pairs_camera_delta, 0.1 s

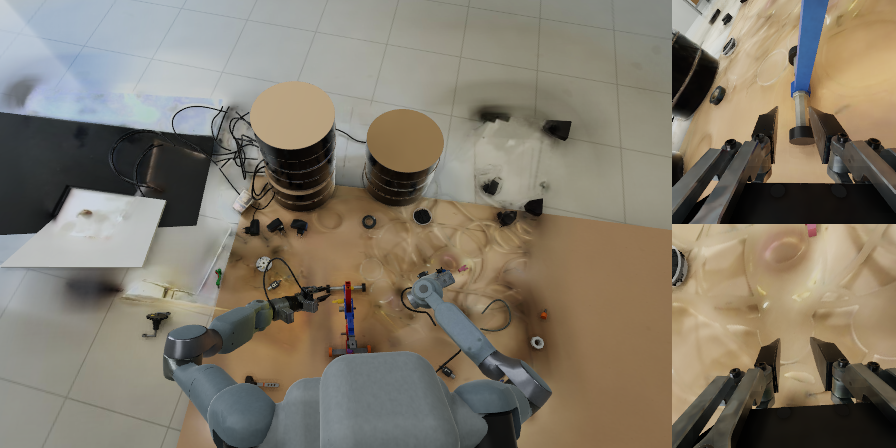R 353 215 1465, 24 1 97, 46 88 -13, 30. L -30 259 1464, 79 -17 59, 5 97 23, 29. Camera 1517, 0 -40 -92

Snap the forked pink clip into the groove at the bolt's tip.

R: position x=+26 y=-7 z=+10 rotation rx=-0.3 ry=+6.0 rz=-2.0 grip=-1 | L: rotation rx=+0.0 ry=-0.1 rz=+0.0 grip=+1
